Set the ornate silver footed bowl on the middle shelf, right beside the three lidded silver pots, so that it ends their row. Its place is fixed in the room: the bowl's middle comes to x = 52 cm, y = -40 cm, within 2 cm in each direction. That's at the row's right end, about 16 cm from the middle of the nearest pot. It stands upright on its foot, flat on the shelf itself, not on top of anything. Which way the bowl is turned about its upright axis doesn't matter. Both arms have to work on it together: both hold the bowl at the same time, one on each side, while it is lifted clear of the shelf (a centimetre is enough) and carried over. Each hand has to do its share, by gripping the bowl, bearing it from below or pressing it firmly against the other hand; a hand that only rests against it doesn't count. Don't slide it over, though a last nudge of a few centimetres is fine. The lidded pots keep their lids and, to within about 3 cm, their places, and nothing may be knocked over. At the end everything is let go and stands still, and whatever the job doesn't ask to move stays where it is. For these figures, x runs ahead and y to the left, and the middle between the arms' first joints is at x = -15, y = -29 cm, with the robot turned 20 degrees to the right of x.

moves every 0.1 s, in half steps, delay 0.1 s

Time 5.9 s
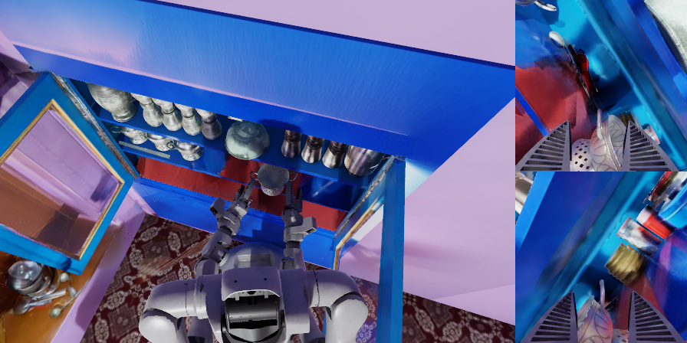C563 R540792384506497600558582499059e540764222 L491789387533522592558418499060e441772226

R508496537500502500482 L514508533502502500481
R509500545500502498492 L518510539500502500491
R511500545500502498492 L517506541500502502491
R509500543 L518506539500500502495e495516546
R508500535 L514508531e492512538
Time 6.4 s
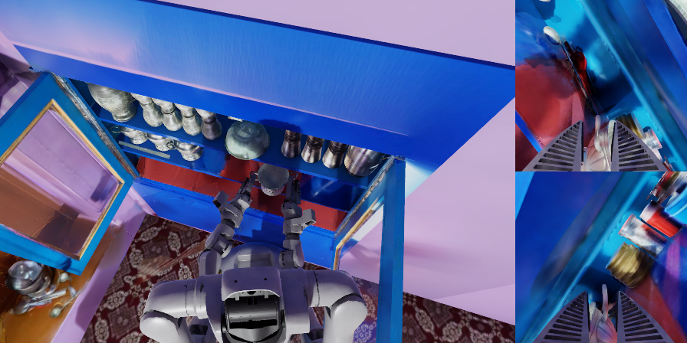C563 R540791394506497600557582499036e539767228 L495792396534523591558418499038e441775234

R508502527 L506504526
R511502519500502500495 L503502516502500500493
R509504513500502500495 L503500510502500500493
R508504506498502498468 L502498504500500500467
R508504502498502498470 L502498502500500500470
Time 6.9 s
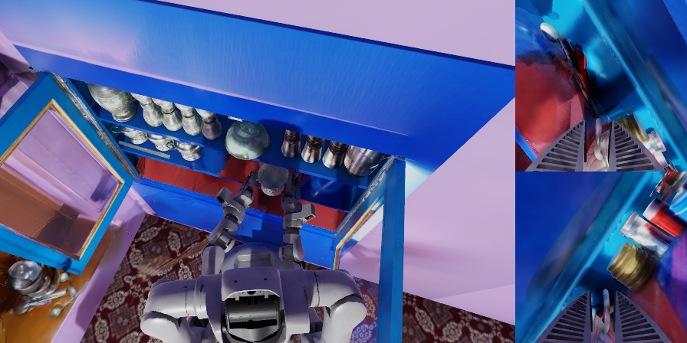C563 R541791397507497600557582499010e539769231 L496793399534522591558419499011e441777239

R508502502500502498491 L502500500500502500490
R508498502500500500493 L502498500500502500493
R506498502500500500493e510504503 L502498500500500500493
R506500500500502498493 L502498500500500500493
R506494500 L500492500
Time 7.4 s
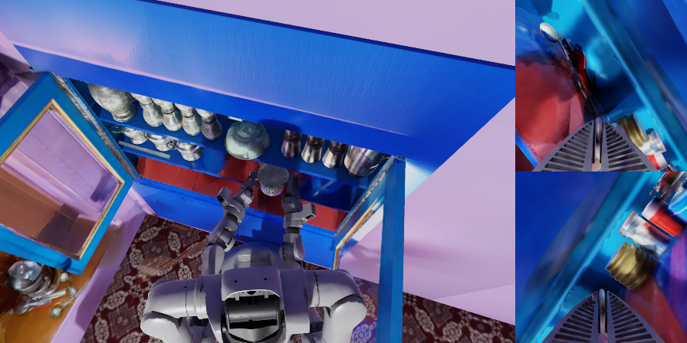C563 R541792398507497600558582499008e539770232 L496793400534522591558418498009e441777239

R504486500 L498486500
R502478500 L498478500e488502503
R502476500 L498476500e488502505
R500478498 L496478502
R500482498 L496482502
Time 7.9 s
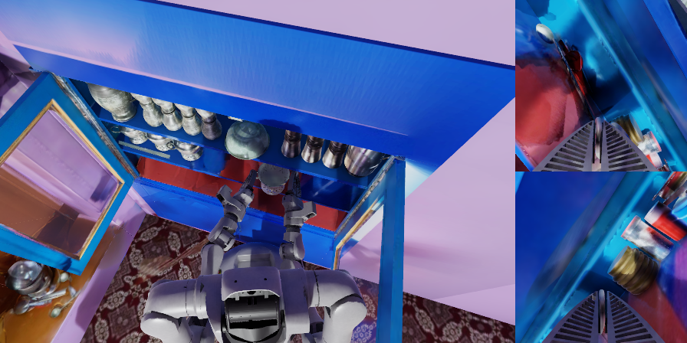C563 R541787398507497600558582498008e540769231 L497788399535522591558418498008e440777240

R500490498 L498490502
R500496498 L498496502
L496500502
L496500502
L496500502
L496500502
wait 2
R486500507500498500494 L486498505
R473500514500496500494 L471498508500496500493
